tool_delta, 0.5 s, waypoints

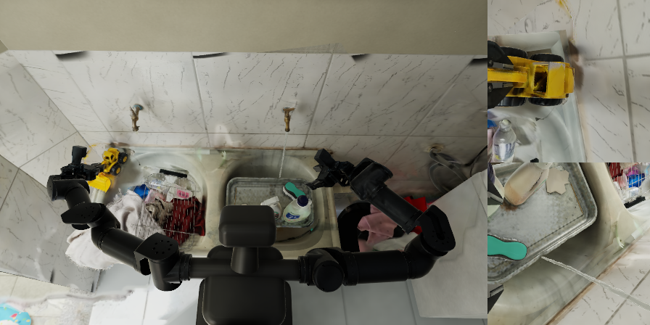R 282 1124 554, -53 79 32, 52 0 86, 79. L -680 1221 659, 19 72 66, 96 1 -28, 13. Camera 1326, 0 87 49, 100 0 0

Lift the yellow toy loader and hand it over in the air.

R500500500500500500501 L520513455501500500487
